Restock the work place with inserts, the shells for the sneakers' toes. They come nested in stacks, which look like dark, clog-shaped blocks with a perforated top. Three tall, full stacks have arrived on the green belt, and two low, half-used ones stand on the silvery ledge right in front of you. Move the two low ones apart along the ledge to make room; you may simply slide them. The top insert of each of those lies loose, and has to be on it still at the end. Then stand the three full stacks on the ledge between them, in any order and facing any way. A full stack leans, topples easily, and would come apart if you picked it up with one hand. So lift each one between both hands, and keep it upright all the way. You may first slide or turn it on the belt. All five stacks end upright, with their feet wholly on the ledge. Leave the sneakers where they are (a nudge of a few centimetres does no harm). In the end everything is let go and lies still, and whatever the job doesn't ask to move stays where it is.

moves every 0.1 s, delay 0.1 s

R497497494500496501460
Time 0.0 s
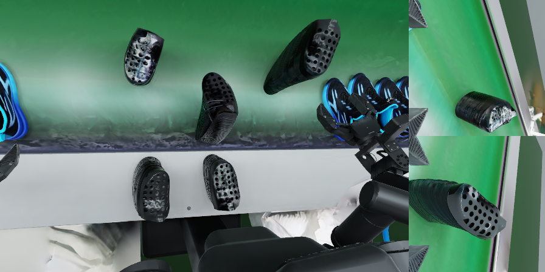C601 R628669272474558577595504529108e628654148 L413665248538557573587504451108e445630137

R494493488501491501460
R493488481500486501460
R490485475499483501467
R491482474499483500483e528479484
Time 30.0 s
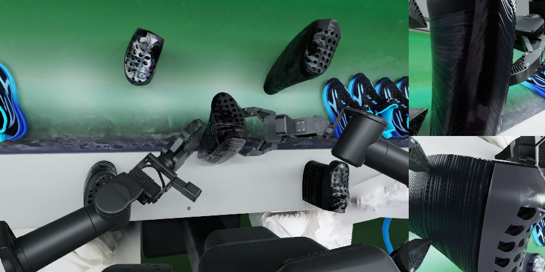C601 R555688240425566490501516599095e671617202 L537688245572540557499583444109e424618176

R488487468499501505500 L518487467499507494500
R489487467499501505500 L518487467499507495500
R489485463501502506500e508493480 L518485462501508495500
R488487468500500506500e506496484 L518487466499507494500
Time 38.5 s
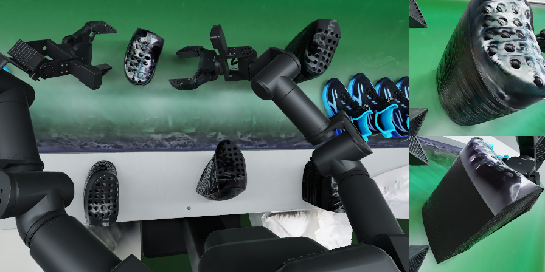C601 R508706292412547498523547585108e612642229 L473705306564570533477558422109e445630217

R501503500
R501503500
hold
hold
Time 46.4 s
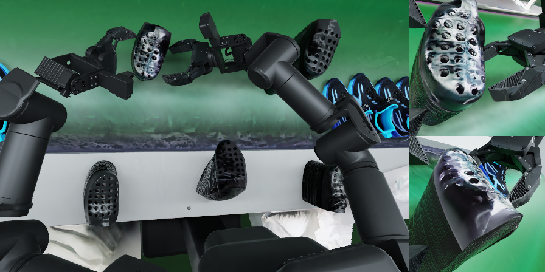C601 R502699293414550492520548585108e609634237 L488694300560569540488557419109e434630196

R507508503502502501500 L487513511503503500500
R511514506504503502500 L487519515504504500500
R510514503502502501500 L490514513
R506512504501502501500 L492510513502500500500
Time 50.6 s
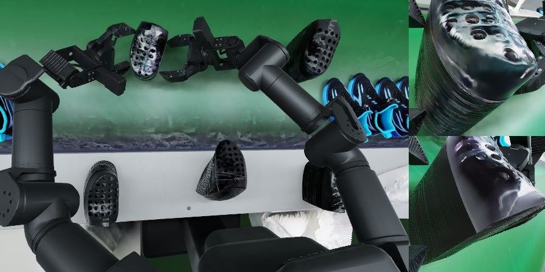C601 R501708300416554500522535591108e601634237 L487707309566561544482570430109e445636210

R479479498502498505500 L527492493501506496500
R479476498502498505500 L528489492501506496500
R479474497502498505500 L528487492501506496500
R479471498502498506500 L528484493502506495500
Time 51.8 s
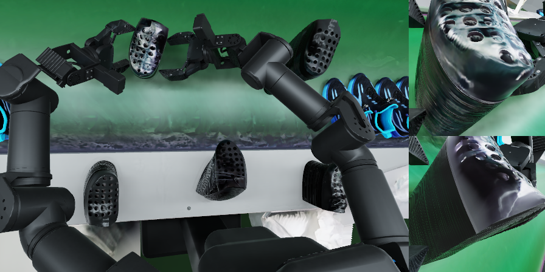C601 R501705300416554500522534591108e604631239 L487703309566561544482569430109e443636208

R479478496501497506500 L528493492501506496500
R478477497502498505500 L526493493501506496500
R478477497502498505500 L526492493502506496500
R478477496502498506500 L527493492502506495500
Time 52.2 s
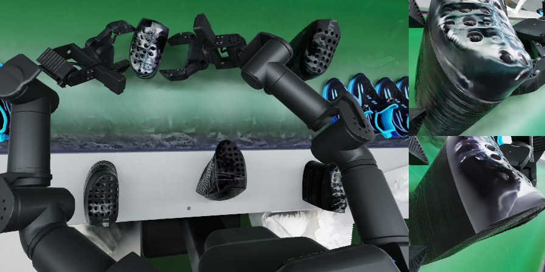C601 R501705300416555500523534591108e604631239 L487703309566561544482569430109e443636208

R479478496502497506500 L528493491501506495500
R479478495502497506500 L527493491501506496500
R479478496502498506500 L527493492501506496500
R479478496502498506500 L527493492501506496500
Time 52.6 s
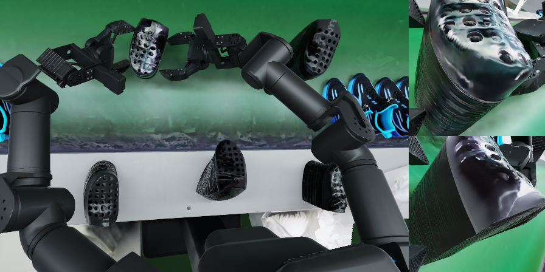C601 R501705300416554500522534591108e604631239 L487703309566561544482569430109e443636208

R478478496502497506500 L527493492501506496500
R478478496502497506500 L527493492502506496500
R478478496502498505500 L527493492502506496500
R478478496502498505500 L526494492501506496500
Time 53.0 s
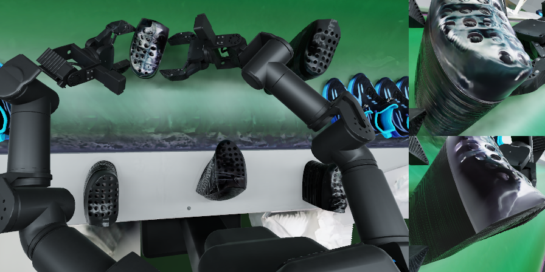C601 R501705300416554500522534591108e604631239 L487703309566561544482570430109e443636208

R478477496501497506500 L527493492501506496500
R479477496501497506500 L527493492501506496500
R479478496502498506500 L527493493501506496500
R478478496502498506500 L527494493501506496500
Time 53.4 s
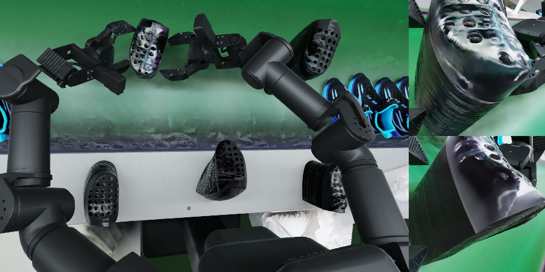C601 R501705300416554500522534591108e604631239 L487703309566561544482569430109e443636208

R478478496502498506500 L527494492501506496500
R478478496502497506500 L527494492501506496500
R478478496501497506500 L527494492501506496500
R479478495501497506500 L527494491501506496500
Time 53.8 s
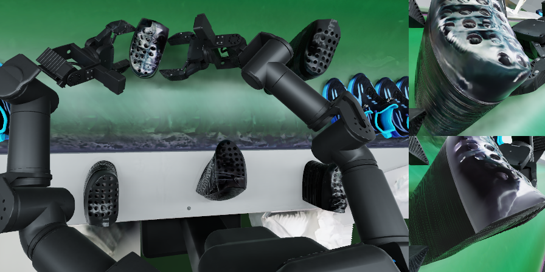C601 R501705300416554500522534591108e604631239 L487703309566561543482569430109e443636208

R479478494502497505500 L527494491502505496500
R479478492502496505500 L528494489502504496500
R479477491502495506500 L528493487501504496500
R480477489502495506500 L528492484501504495500
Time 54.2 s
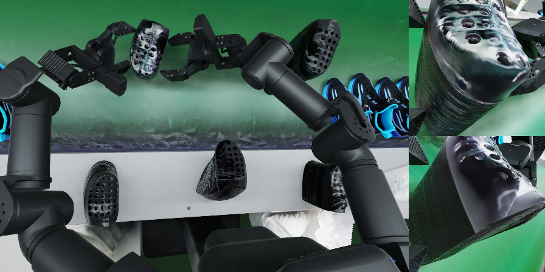C601 R501705300416555499522534591108e604631239 L488703308565561545483569430109e442636206

R480477488502494506500 L528492483501504495500
R480477486502493506500 L529493480501503495500
R481478485502493506500 L529493479501502495500
R481477483502492506500 L529492478501501495500
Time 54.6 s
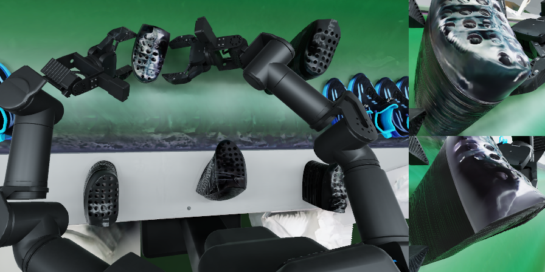C601 R503705296416555495517534592108e606631239 L488703304564561547486569429109e439636199

R481477483501492505500 L530492477501501495500
R481477481501491505500 L529491476501501495500
R481477480501491506500 L530491475501501495500
R481478479502491506500 L530492473500500494500
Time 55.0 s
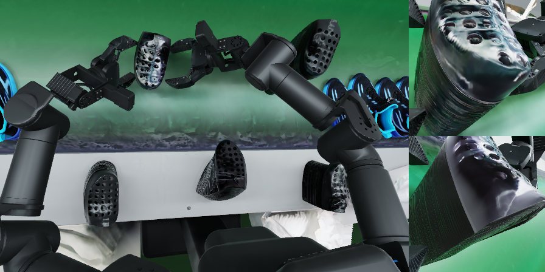C601 R504705292418555488510535593108e608631239 L489703299561560552491570429109e435635190

R481479478502491506500 L529492473500500494500
R481479477501490506500 L529491472501500495500
R481479476501490506500 L529490471501500495500
R481479475501490505500 L529490471501499494500
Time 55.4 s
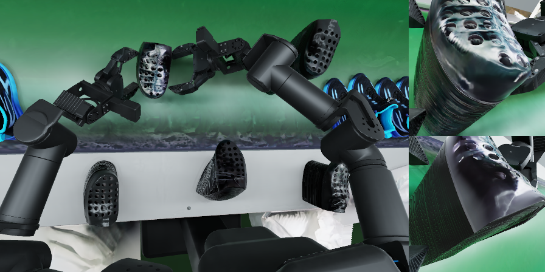C601 R505705286419555481502535594108e610631239 L490703292557560557498570428109e432632181

R482479474501490505500 L529490471500499494500e498498476
R482479473501489506500 L528489471500499494500e499497476
R481480473501489506500 L528489471501499494500
R481481474501490505500 L526490473501500495500
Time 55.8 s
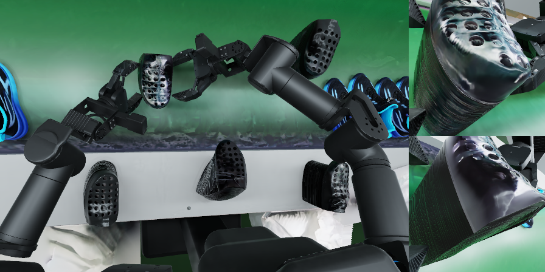C601 R507705280422556474493534594108e612630239 L491703284552559561505570428109e430629173

R481480475500491505500 L526489476501500495500
R480480478500492506500 L526488479501501495500
R480481480500493506500 L525489482501502495500
R480480482500494506500 L525488485501503495500
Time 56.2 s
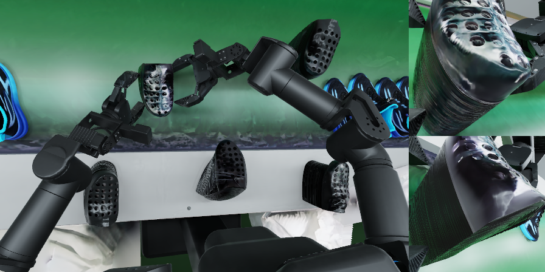C601 R508705275424557469488535593108e613630240 L492703278549559564510570429109e429627167

R480480482500494506500 L525488486501503495500
R480480483500494506500 L525488487501503496500
R480481484500494506500 L524488489501503496500
R479480485501494506500 L524488489502503495500
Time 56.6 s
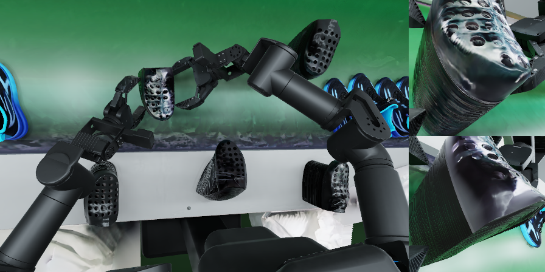C601 R508705273425557466485535592108e613630240 L492703276547559565511569429109e429625165

R479480484501494506500 L524488489502503495500
R479481484500495506500 L523488489501503495500
R479480486500496506500 L524488492501504495500
R479480488500496506500 L524488494501504495500
